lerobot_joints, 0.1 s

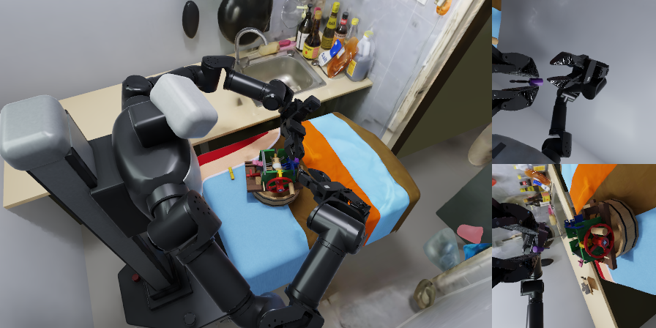R joints -39 -56 20 -110 125 -54 -63, 428 -124 313, 0 92 -39, -93 14 33, 34. L joints 104 150 92 -68 90 21 -78, 424 -64 307, -44 -89 10, -71 41 58, 13. Camera 32 -555 1146, 23 53 -82, 92 -40 0
{"right_j1.pos": -39.2, "right_j2.pos": -56.2, "right_j3.pos": 20.5, "right_j4.pos": -109.9, "right_j5.pos": 125.0, "right_j6.pos": -54.4, "right_j7.pos": -62.5, "right_grip.pos": 37, "left_j1.pos": 103.9, "left_j2.pos": 149.9, "left_j3.pos": 91.5, "left_j4.pos": -67.6, "left_j5.pos": 90.4, "left_j6.pos": 21.1, "left_j7.pos": -77.7, "left_grip.pos": 14}

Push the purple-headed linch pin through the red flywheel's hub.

{"right_j1.pos": -41.5, "right_j2.pos": -55.9, "right_j3.pos": 24.6, "right_j4.pos": -108.0, "right_j5.pos": 135.0, "right_j6.pos": -40.6, "right_j7.pos": -71.7, "right_grip.pos": 37, "left_j1.pos": 103.9, "left_j2.pos": 149.9, "left_j3.pos": 91.5, "left_j4.pos": -67.6, "left_j5.pos": 90.4, "left_j6.pos": 21.1, "left_j7.pos": -77.7, "left_grip.pos": 0}
